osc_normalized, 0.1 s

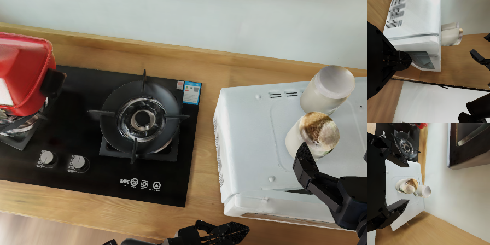R 371 -221 385, 79 14 -60, 16 -99 -1, 103. L 219 -140 113, 47 -87 -16, -88 -47 1, 0. Camera 158 -10 890, 36 8 -93, 23 -97 0

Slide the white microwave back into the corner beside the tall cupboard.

[0.000, 0.000, 0.000, 0.000, 0.000, 0.000, -1.00, 0.002, -0.033, -0.007, 0.000, 0.000, 0.000, 1.00]
